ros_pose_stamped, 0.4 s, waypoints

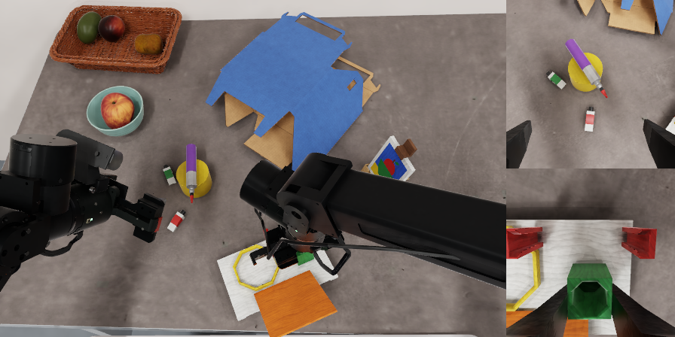R 210 -46 73, 8 -1 -100, 37 -93 4, 30. L 263 207 189, 57 -28 -77, -45 -89 0, 88. Camera -1 1 710, 50 5 -87, 0 -100 -5
right_pose: {position: {x: 0.2101, y: -0.0464, z: 0.0734}, orientation: {x: 0.981, y: 0.191, z: 0.037, w: 0.013}}
right_gripper: {position: 0.0299}
left_pose: {position: {x: 0.2630, y: 0.2071, z: 0.1891}, orientation: {x: 0.916, y: -0.216, z: 0.329, w: 0.077}}
left_gripper: {position: 0.0878}

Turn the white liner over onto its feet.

right_pose: {position: {x: 0.2118, y: -0.0591, z: 0.0688}, orientation: {x: 0.997, y: 0.020, z: 0.078, w: 0.002}}
right_gripper: {position: 0.0179}
